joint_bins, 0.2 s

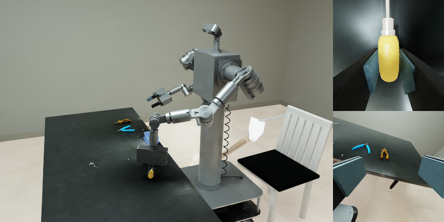R joints 58 -86 72 119 -47 -26 -152, 310 -410 126, 93 -1 -37, 9 -96 27, 82. L joints -142 -81 143 -41 -45 74 91, 560 392 21, 7 -4 -100, -91 41 -8, 25. Camera 943 1679 854, -32 -88 -34, -94 34 0

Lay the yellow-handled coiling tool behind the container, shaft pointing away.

128 128 128 128 128 128 128 255 129 133 128 108 128 137 105 0
